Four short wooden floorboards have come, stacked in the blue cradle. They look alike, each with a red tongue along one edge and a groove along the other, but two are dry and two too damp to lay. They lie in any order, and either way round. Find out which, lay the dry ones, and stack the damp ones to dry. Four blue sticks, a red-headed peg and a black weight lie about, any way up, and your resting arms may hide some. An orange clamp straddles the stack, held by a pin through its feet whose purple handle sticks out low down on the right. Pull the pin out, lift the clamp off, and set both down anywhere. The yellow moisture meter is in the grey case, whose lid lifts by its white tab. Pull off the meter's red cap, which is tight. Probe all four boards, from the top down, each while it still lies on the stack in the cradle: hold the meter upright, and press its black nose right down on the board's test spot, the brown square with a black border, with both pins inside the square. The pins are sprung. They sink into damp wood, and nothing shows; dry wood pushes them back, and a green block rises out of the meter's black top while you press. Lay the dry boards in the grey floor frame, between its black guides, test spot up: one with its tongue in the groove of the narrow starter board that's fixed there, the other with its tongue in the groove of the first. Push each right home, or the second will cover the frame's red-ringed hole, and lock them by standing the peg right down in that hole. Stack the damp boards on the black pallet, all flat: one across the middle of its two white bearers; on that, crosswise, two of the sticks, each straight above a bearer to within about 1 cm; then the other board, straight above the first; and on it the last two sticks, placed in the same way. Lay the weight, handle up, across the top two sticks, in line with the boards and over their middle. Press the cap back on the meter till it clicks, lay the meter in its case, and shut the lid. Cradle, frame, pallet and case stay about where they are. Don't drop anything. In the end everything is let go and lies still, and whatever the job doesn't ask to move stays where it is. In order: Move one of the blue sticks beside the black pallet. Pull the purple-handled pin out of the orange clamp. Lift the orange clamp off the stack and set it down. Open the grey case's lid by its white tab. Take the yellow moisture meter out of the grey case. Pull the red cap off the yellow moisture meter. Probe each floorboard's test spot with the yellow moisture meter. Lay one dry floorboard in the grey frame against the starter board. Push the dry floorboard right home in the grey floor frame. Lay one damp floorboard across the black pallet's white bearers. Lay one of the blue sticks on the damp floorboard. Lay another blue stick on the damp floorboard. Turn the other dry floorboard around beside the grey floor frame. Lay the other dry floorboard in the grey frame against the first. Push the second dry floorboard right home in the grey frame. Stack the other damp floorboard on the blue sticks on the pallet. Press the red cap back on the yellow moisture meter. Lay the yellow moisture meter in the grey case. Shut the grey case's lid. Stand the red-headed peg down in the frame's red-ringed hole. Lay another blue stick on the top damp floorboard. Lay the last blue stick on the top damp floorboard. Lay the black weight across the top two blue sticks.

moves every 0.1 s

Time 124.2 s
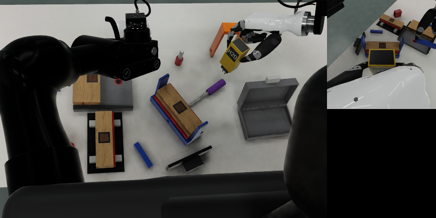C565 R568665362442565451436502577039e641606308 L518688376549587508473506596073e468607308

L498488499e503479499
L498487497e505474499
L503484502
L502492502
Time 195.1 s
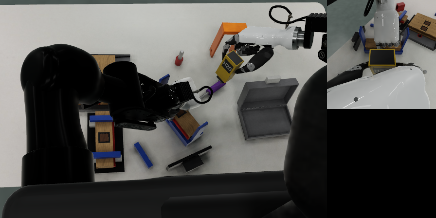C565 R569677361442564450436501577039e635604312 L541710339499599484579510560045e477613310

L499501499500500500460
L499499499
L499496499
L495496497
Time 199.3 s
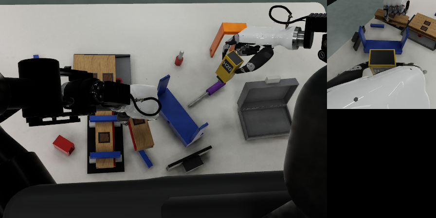C565 R569677361442564450436501577039e635604312 L512700328496599486596508528044e446603296

L450493481499513506490e473489471
L455495482499511506490e478491474
L464497484499508505490e484494479
L478498490499504503490e491496487
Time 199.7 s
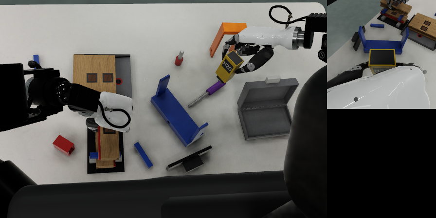C565 R569677361442564450436501577039e635604312 L494698320485598487598516510044e437599286

L491499496e496498495
L498500499
hold
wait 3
L500503498500500497490
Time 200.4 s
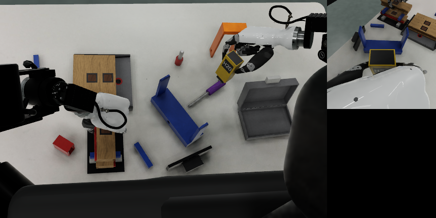C565 R569677361442564450436501577039e635604312 L491698319484598486598517509044e436599285

L500505498500500494490
L498510499500499495490
L498514500500499495490
L499512499e504502506
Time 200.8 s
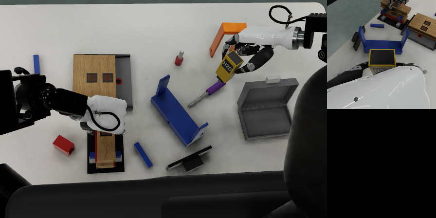C565 R569677361442564450436501577039e635604312 L491702318492599487599509509044e435602284

L499508498e506498508
L503500503501501500536
L502500502500500500536
L501500501500500500524
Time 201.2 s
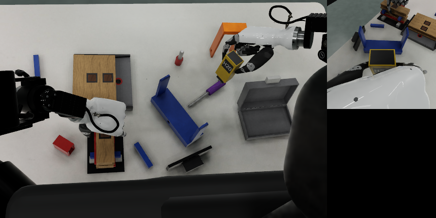C565 R569677361442564450436501577039e635604312 L491703318493599487599508509068e437601286

L500500501500500500505
hold
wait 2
L501495500
L500490500
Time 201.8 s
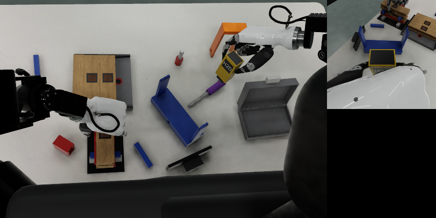C565 R569677361442564450436501577039e635604312 L492701318493599486599509508069e437601286

L500486500
L499485501
L499485502
L499485502e501487496
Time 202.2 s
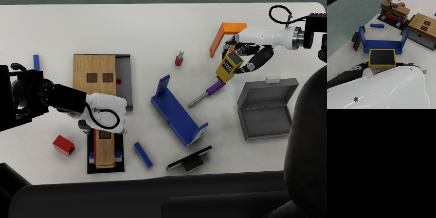C565 R569677361442564450436501577039e635604312 L491696318493599486599509508069e436597283

L500485501e502486497
L502484504
L500485502
L499487501
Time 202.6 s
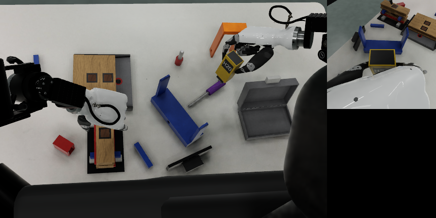C565 R569677361442564450436501577039e635604312 L492690318493599486599509508069e436593282

L499492501
L500497501
hold
hold
L500500500501498499500e498501497
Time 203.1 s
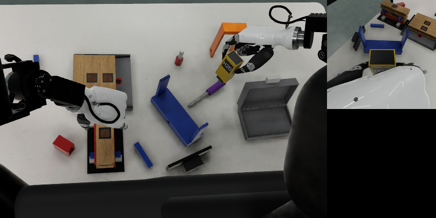C565 R569677361442564450436501577039e635604312 L491689319493599487599509508069e436592281

L498503500501493496500e494504492
L494507499502485493500e489508485
L490510498502478491500e485511478
L484510496503474490500e483512472
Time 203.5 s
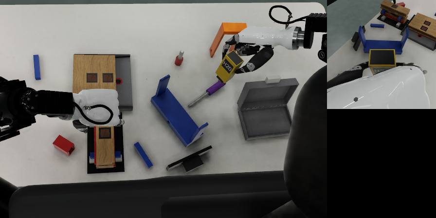C565 R569677361442564450436501577039e635604312 L490691319504599490596499527069e432595276

L476510495503470490500e484511467
L469510492502467492500e485509465
L463509490502467494500e488506464
L461507487502469495500e491503466
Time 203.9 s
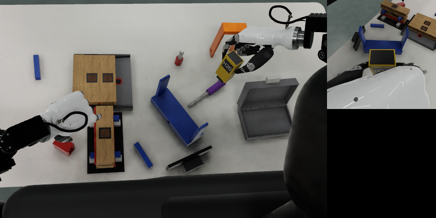C565 R569677361442564450436501577039e635604312 L477694318519598502570485570069e426599262

L463505486502473497500e494501470
L469503487501479499500e497500476
L480502490500487500500e498499485
L491501494500494500500e499499493
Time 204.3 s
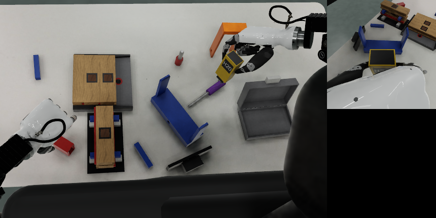C565 R569677361442564450436501577039e635604312 L467695315519598508550483585069e425599254

L498500498
hold
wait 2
L499506499
L499512499
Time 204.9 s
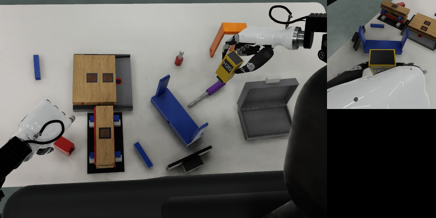C565 R569677361442564450436501577039e635604312 L466696315519598509549482585069e425599254

L501510499
L502511499499501500493
L500513499500500500493
L501516498
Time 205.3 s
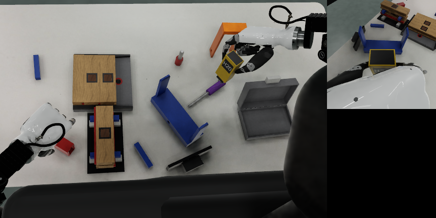C565 R569677361442564450436501577039e635604312 L466701315519598510549482585067e425602259

L502512498
L502512498499501500494
L500513499499501500494
L501516499e500513505
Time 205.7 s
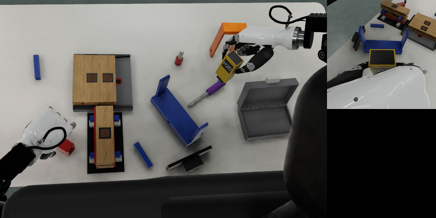C565 R569677361442564450436501577039e635604312 L466706315519598509549482585061e425605263

L501511499e499511500
L499515492
L500514497
L502513500
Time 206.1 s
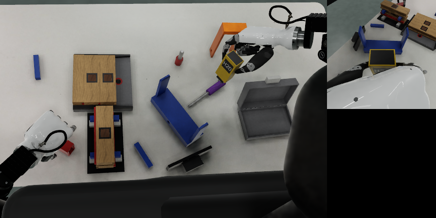C565 R569677361442564450436501577039e635604312 L466711314519598508549483585061e426609265

L502511500
L502510500e500512498
L502510500e499512495
L498512492
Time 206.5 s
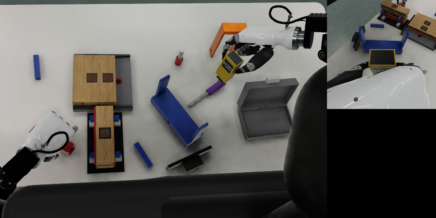C565 R569677361442564450436501577039e635604312 L466714315519598509549483585061e426613265

L500506496499500500460
L502501500500500500460
L501500501501500500470
L501500501501500500478
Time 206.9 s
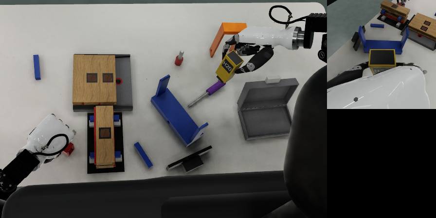C565 R569677361442564450436501577039e635604312 L466715314519598508549483585027e426614265

L501500500500500499478
L501500500500500500478
L500496501
L500492501
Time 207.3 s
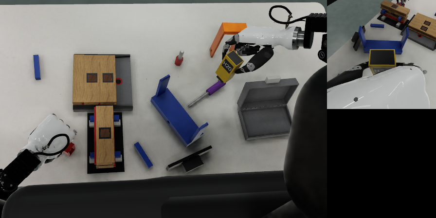C565 R569677361442564450436501577039e635604312 L467715314519598508550483585027e426613264

L499488501
L498485501
L498487501e497492486
L498489501e497494487
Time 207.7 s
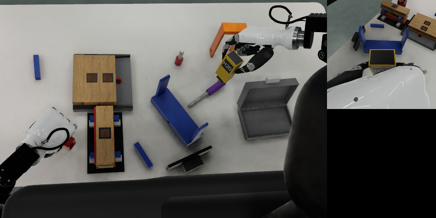C565 R569677361442564450436501577039e635604312 L467709315519598509550482585027e425610261

L497494493
L498496497
L498498501
hold
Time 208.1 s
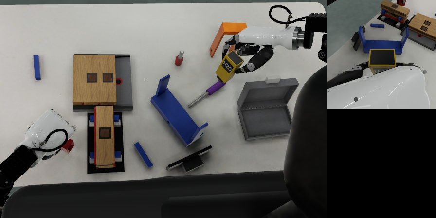C565 R569677361442564450436501577039e635604312 L467708314519598508550483585027e424609259

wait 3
L501496504500499499490e500499499
L506488512500496499490e500498499
L514478520500493498490e500496499
L523468523499493496490e500495498
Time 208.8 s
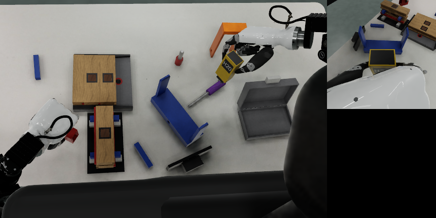C565 R569677361442564450436501577039e635604312 L470701321521597509542482589027e424607259

L530462519497494495490e500494497
L536460509495497495490e500494497
L538461498495500496490e500494497
L534467490495503497490e500495497
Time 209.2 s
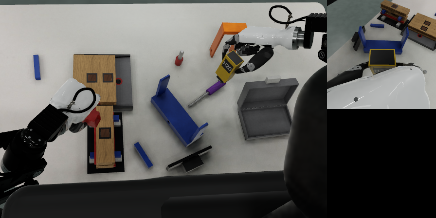C565 R569677361442564450436501577040e635604312 L485685324527596503538486592027e424605258

L526474487495504498490e500496497
L516485489497503500490e500497498
L506495495e500499500
L502499500
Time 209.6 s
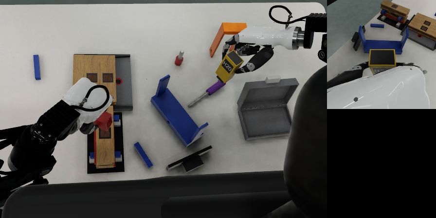C565 R569677361442564450436501577040e635604312 L490680320527596499541489591027e424604257

L501500500
L501500500
hold
L503502500498501498490e500502503
L512508501494501495490e501508511
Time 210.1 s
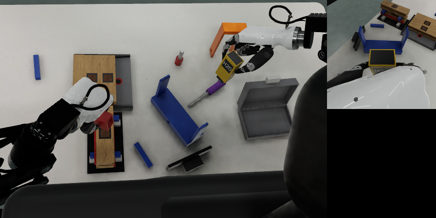C565 R569677361442564450436501577040e635604312 L491680321529596497541490591027e425606259

L525515503488502490490e503518522
L543517502483503484490e507527531
L557513501479503478490e512535536
L572503500477504471490e517541537
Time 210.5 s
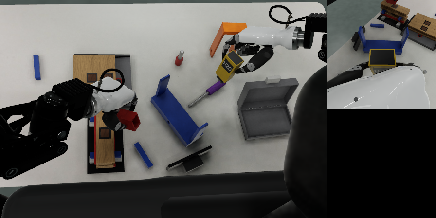C565 R569677361442564450436501577040e635604312 L506684322548584477542501591027e427614268

L580490501476503466490e522546534
L581474502476503464490e527547530
L573463503478502463490e529544524
L559459505481501466490e528537517
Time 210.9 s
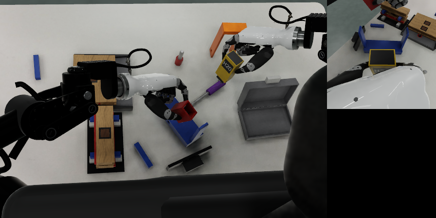C565 R569677361442564450436501577040e635604312 L539670325582531453547508588027e438633281

L542465505485500473490e523529511
L524478504491500483490e515518506
L510493500497500493490e507508502
L503499499
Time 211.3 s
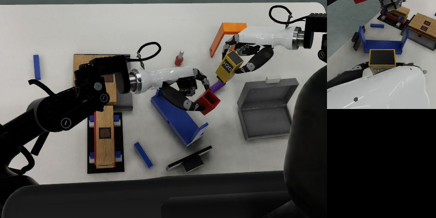C565 R569677361442564450436501577040e635604312 L548662327587508451549507587027e443639283

hold
hold
hold
R500494498501499500490
R499488496502497500490
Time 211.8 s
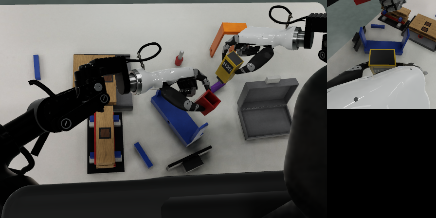C565 R568677360442564450435501576040e635604312 L548662327587508451549507587027e443640283

R498476494504494501490
R497467492505493502490
R497464489504494502490
R496464487504496502490e517485487
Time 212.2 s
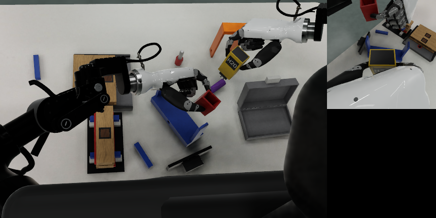C565 R567666357445566448429496570040e638597309 L548662326587508451549507587027e443640283

R494465484503498502490e519487484
R494466483502500503490
R494467482501501503490
R493467481501501503490
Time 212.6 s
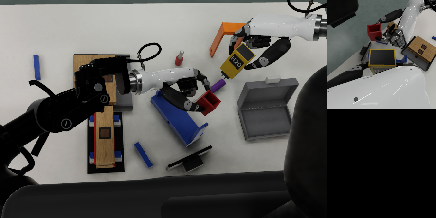C565 R564651348444565449428492569040e645590302 L548662326587508451549507587027e443640283

R492468480501502503490
R492469480500503502490
R493469479499503502490
R492469478500502503490
